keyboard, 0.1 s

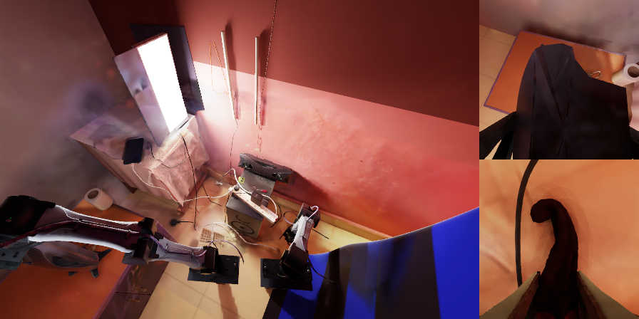R 387 1350 362, 18 97 18, 72 0 -70, 33. L -574 522 123, -66 75 1, 5 3 100, 76. Camera 1394, 1 79 62, 100 -2 0

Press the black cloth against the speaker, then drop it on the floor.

R> d1 f1 x5 L> f1 x40
